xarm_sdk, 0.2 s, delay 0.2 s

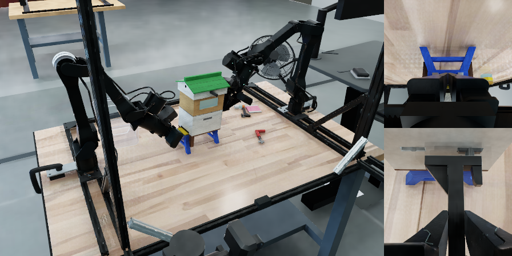R 45 -110 115, -6 58 -81, 99 10 0, 11. L 12 116 64, 8 -77 -64, 99 10 0, 0. Camera -937 524 731, 76 -38 -52, -44 -90 0
right.set_servo_cartesian([45.0, -110.4, 114.7, 179.8, -35.5, 96.0])
right.set_gripper_position(115)
left.set_servo_cartesian([11.9, 116.2, 63.8, 179.6, 50.4, 95.6])
left.set_gripper_position(0)

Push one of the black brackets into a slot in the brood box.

right.set_servo_cartesian([44.7, -102.0, 115.9, 179.5, -35.9, 96.7])
right.set_gripper_position(0)
left.set_servo_cartesian([12.1, 116.1, 63.9, 179.6, 50.4, 95.7])
left.set_gripper_position(4)
